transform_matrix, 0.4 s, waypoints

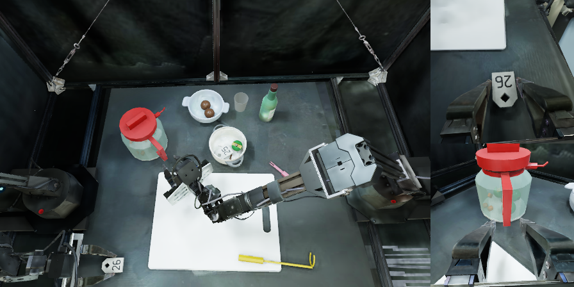R 78 141 75, 74 64 -21, 66 -75 0, 34. L -188 292 30, 1 -86 -50, -100 -1 -1, 35. Camera -223 11 811, 44 0 -90, -3 -100 -1
right matrix: 0.155 0.658 0.737 0.078 0.141 -0.753 0.642 0.141 0.978 0.004 -0.209 0.075; gripper: 0.034
left matrix: -0.002 -1.000 0.009 -0.188 -0.502 -0.006 -0.865 0.292 0.865 -0.006 -0.502 0.030; gripper: 0.035

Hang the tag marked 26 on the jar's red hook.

right matrix: 0.155 0.657 0.737 0.078 0.141 -0.753 0.642 0.141 0.978 0.004 -0.210 0.074
left matrix: 0.000 -1.000 0.007 -0.189 -0.497 -0.006 -0.868 0.292 0.868 -0.003 -0.497 0.045; gripper: 0.000
